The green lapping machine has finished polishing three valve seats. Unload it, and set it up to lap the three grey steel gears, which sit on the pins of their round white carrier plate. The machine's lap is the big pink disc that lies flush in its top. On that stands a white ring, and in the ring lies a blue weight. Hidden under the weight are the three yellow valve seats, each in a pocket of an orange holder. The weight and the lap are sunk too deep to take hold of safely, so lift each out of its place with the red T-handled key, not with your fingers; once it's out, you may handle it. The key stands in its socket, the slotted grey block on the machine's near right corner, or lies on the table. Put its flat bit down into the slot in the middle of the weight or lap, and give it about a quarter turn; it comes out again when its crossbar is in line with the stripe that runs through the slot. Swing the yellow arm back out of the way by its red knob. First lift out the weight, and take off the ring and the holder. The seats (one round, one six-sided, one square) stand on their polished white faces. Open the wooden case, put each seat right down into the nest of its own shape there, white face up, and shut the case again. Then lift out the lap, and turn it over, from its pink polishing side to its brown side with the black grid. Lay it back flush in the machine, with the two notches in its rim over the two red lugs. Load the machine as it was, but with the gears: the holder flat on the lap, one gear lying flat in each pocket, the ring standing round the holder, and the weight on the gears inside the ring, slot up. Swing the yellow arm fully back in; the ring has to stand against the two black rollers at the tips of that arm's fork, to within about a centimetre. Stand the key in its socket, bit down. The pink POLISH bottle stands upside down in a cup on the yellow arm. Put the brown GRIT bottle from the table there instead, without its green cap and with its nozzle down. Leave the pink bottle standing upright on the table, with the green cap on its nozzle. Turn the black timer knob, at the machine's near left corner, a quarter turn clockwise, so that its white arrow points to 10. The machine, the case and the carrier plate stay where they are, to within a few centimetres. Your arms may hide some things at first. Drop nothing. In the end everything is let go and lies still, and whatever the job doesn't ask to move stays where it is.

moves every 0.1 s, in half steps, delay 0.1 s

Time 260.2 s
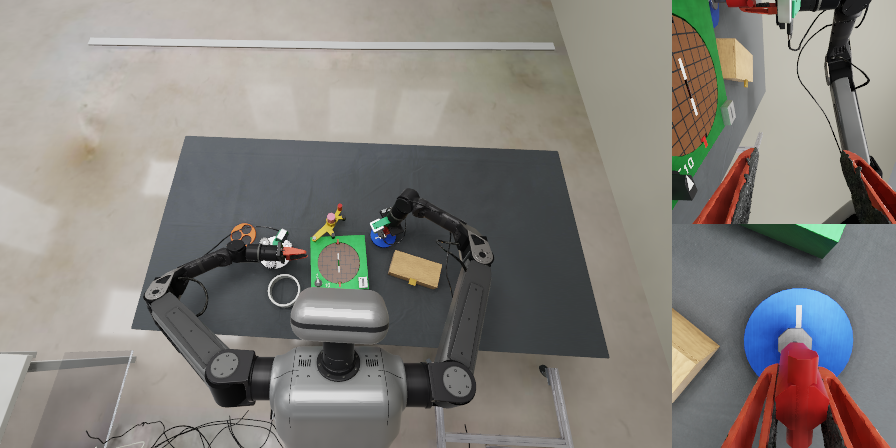C569 R550789354483598492462501592022 L475762321600501495500400499051

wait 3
R503498503
R504498505
R504496507
R504496507
R502496508
R502498506
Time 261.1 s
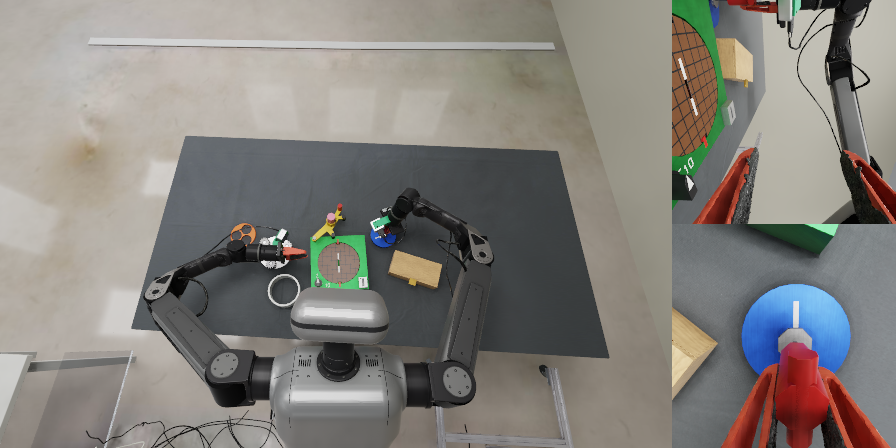C569 R551788355483598493463500593022 L475762321600501495500400499051

R499498502
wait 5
R500502500
hold
R500506500
R499508498
R499510498
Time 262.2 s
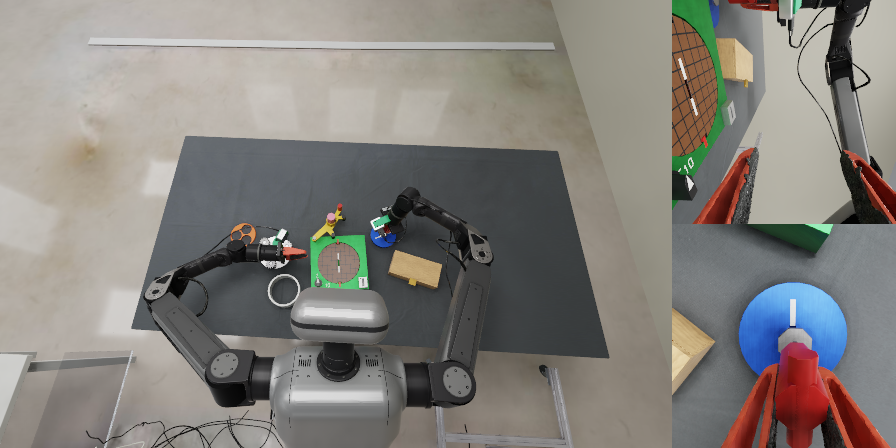C569 R550788356483598493462500593022 L475762321600501495500400499051

R501510496
R501510496
R501510496
R501512498
R501512498
R501510498
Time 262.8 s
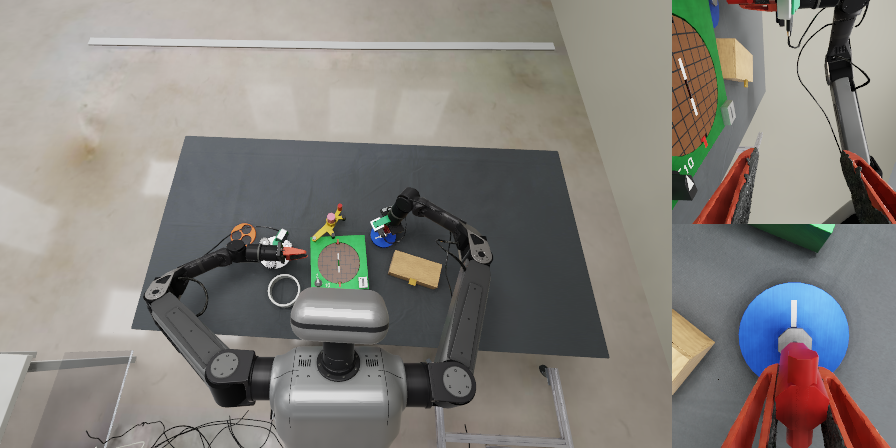C569 R551789356483598493462500593022 L475762321600501495500400499051

R499508498
R499506498
R499506498
R499504498
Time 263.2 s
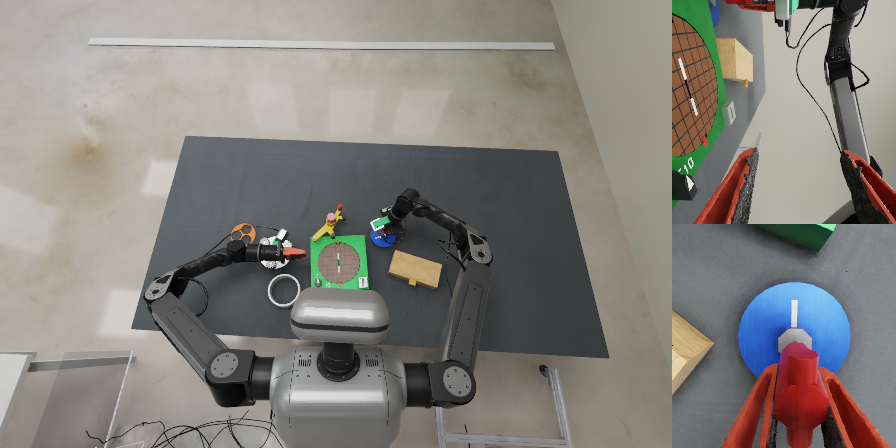C569 R551790356483598493462500593022 L475762321600501495500400499051

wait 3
R500504500
R500508500
R500508500
R499504498500514500490
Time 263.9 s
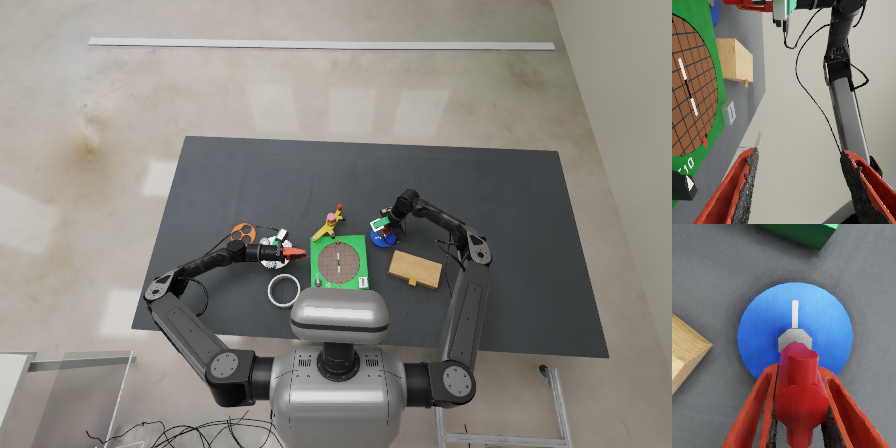C569 R551791355483598493462500593022 L475762321600501495500400499051

R501502498500530500490
R503502497500536500490
R503502497500536500490
R506502498502534499490
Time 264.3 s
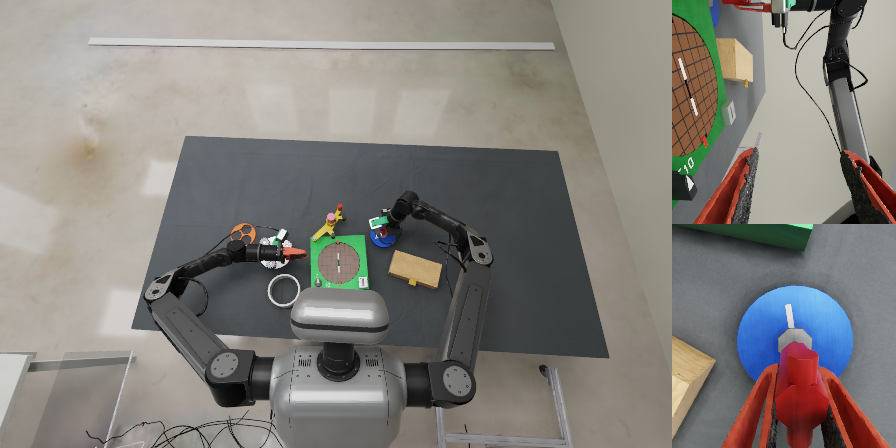C569 R550791355483598497485501599022 L475762321600501495500400499051

R506502498502534499490
R506502498501536502490
R504502499501536502490
R504502499500536500490
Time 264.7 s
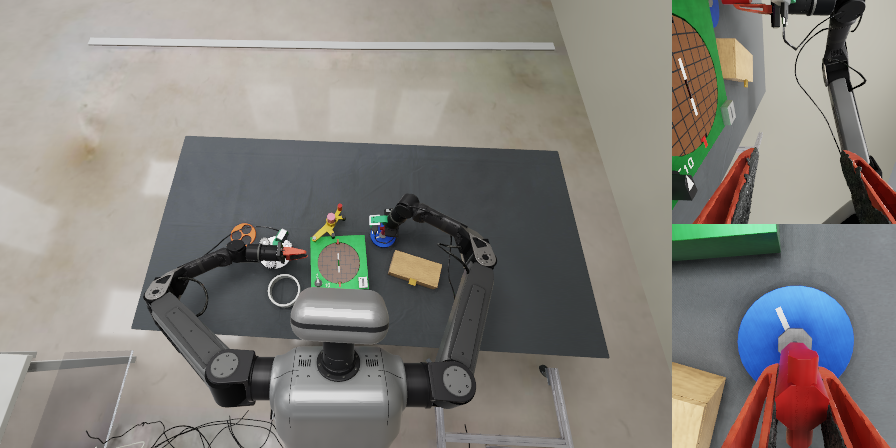C569 R550791355483598501507500600022 L475762321600501495500400499051

R504502499502536499490
R504502499502536499490
R506502498502534499490
R506502498500534500490
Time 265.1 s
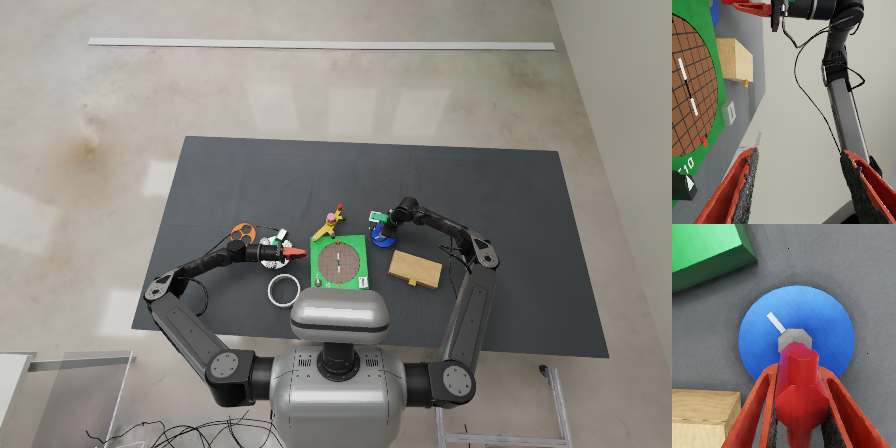C569 R550791354484599506536500593022 L475762321600501495500400499051

R506502498500536500490
R503502497500536500490
R503502497502534499490
R503502497502534499490
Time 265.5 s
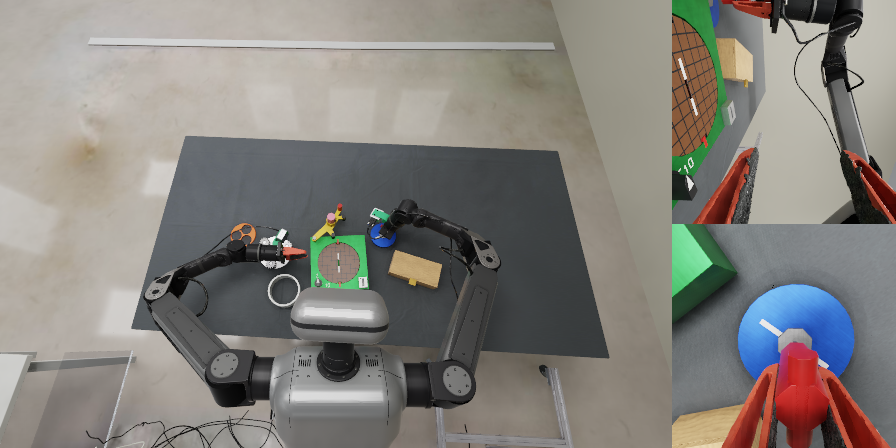C569 R549791354486599510559500581022 L475762321600501495500400499051

R503502497500536500490
R501502498500530500490
R499502498499524498490
R499502498499522498490
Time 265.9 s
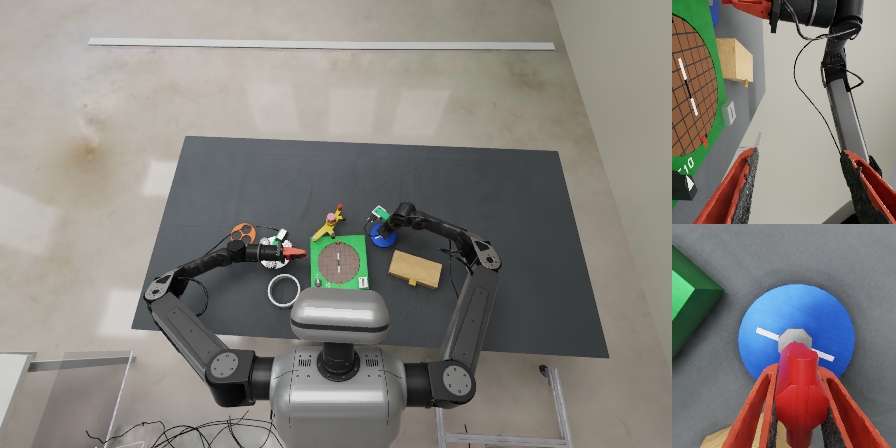C569 R549791354489598513576500566022 L475762321600501495500400499051

R500502500500528500490
R500502500502532499490
R499502498501534498490
R497502497499534498490
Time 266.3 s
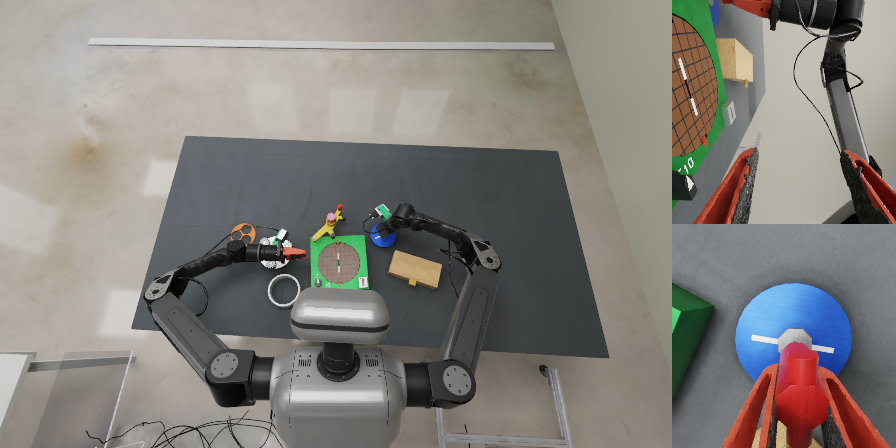C569 R550791354492598516589499546022 L475762321600501495500400499051

R495502497500520500490
R496502499
hold
hold
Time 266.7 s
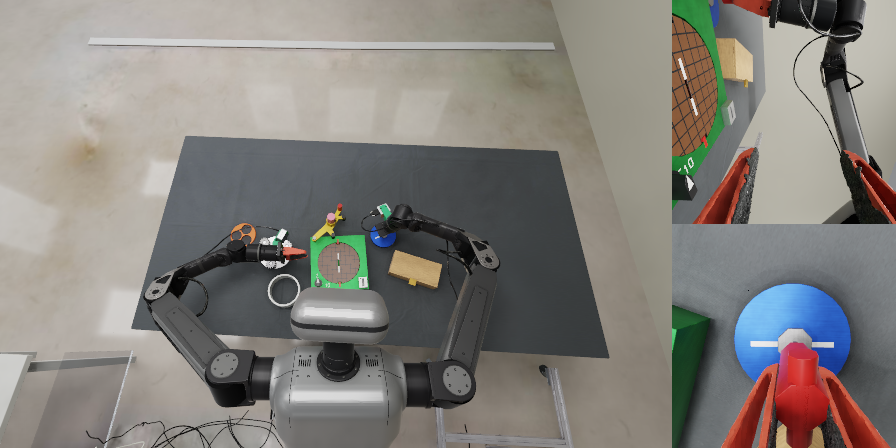C569 R549791354494598517592499538022 L475762321600501495500400499051

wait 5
L498502501502500499500
L495510504509502504500
L489518505517504510500
L480528512525506516500
L473534516531508521500
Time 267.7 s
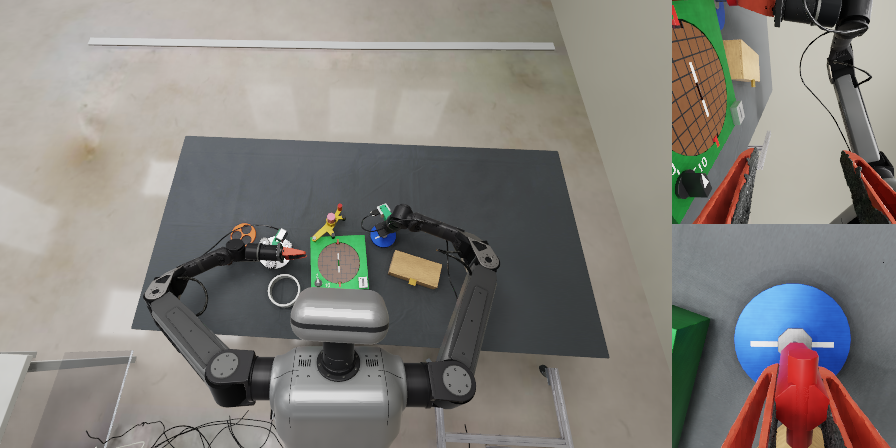C569 R549791354494598517592499538022 L473765321600507492506401489051

L463544523534508526500
L454550527540510530500
L442556537543512536500
L429560545544512540500
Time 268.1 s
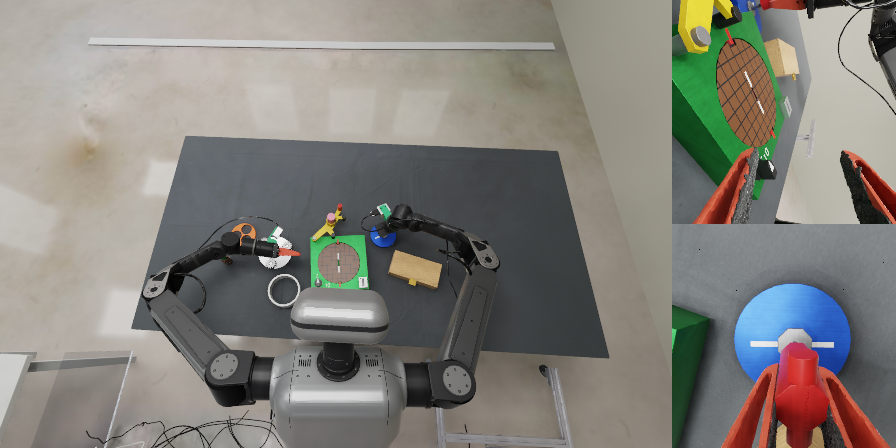C569 R549791354494598517592499538022 L464775326595529489524410463051

L417560552543512542500
L407560559542512546500
L396556566541512549500
L386548569539510549500
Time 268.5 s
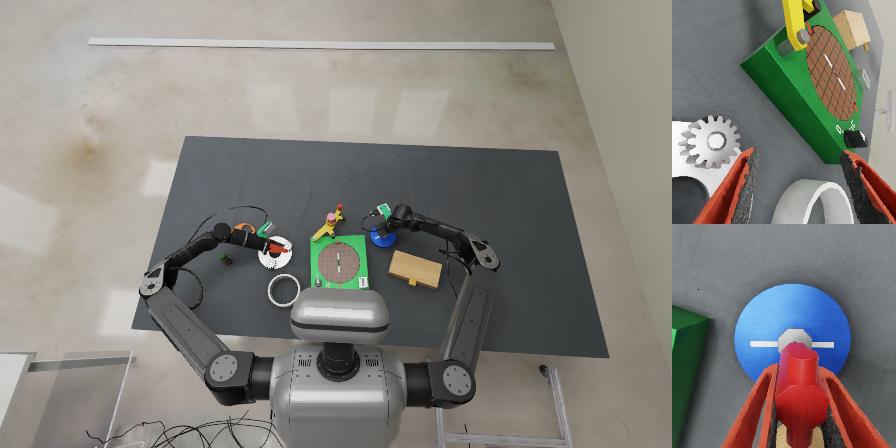C569 R549791354494598517592499538022 L446788337580560494543436436051

L381538571537510550500
L376528570532508549500
L376518568530506548500
L378512563527506544500
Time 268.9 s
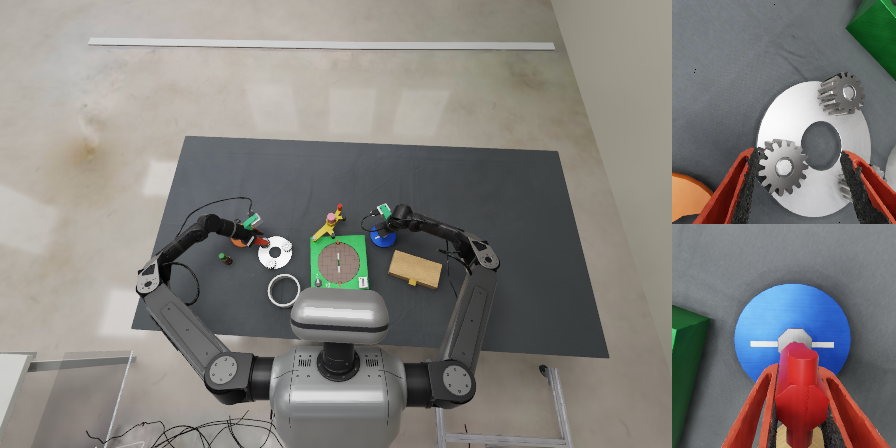C569 R549791354494598517592499538022 L423794351555583507555471421051

L387504555521504540500
L396498546516502535500
L417492536512502530500
L435492528510500522500
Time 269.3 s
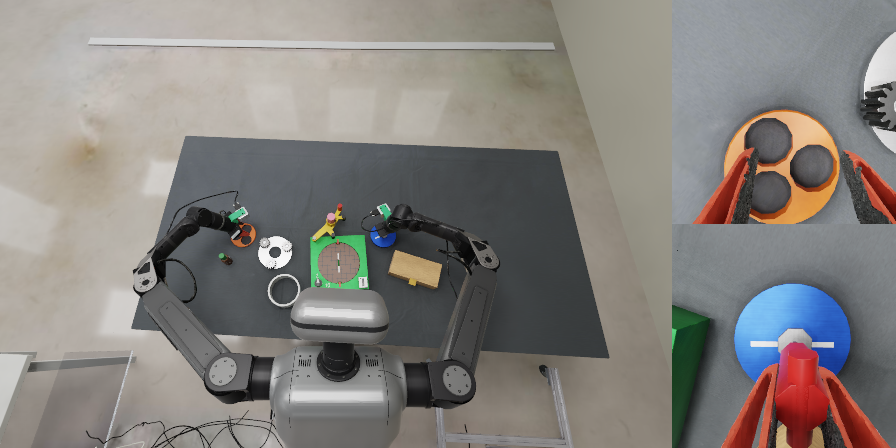C569 R549791354494598517592499538022 L404795360533593516556495417051

L461494517506500513500
L479498506502498506500
L490498501
L494500500
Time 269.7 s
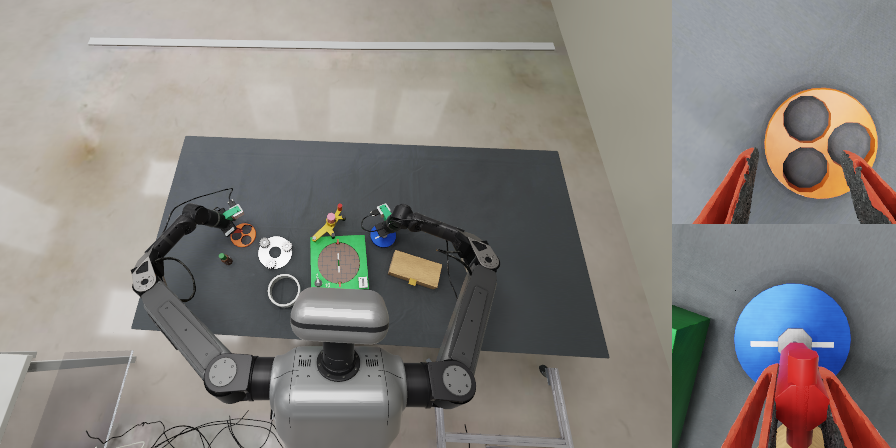C569 R549791354494598517592499538022 L400794362528594519557500418051

L494500502
L494500500
L494500500
L496500499
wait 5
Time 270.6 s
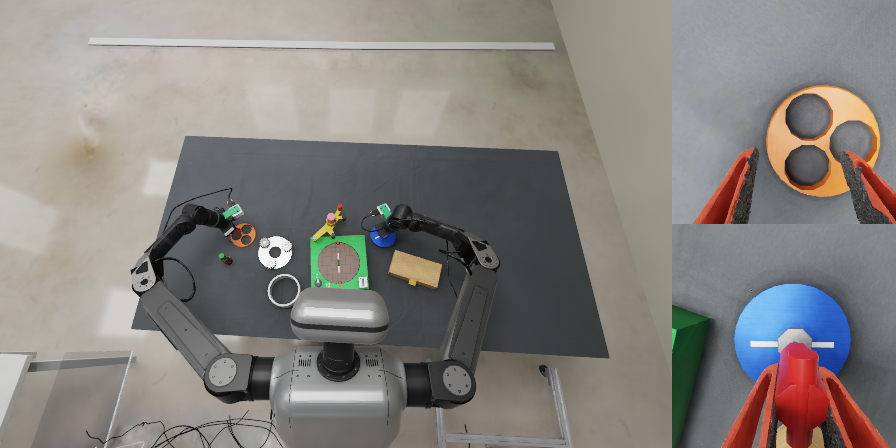C569 R549791354494598517592499538022 L399794362528594519557500418051

hold
L502512499500500500524
L504522499500500500524
L506530498502500499514
L508532498
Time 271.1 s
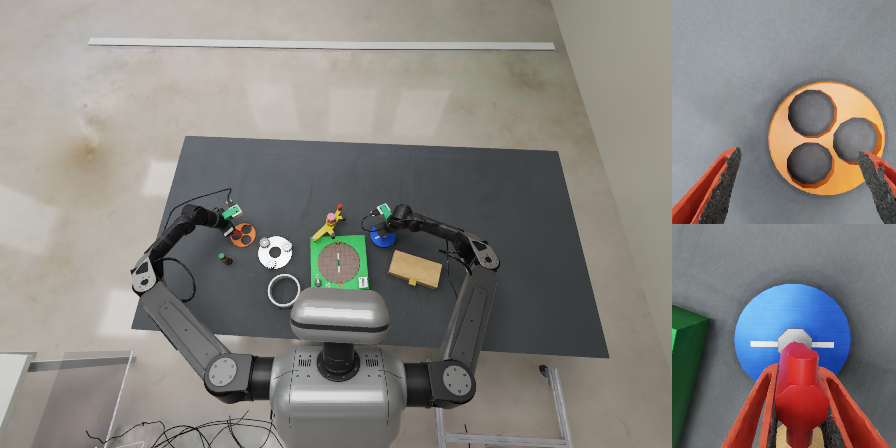C569 R549791354494598517593499538022 L398795362527594519557500418074

L508532498
L508534500
L510536499
L510528499
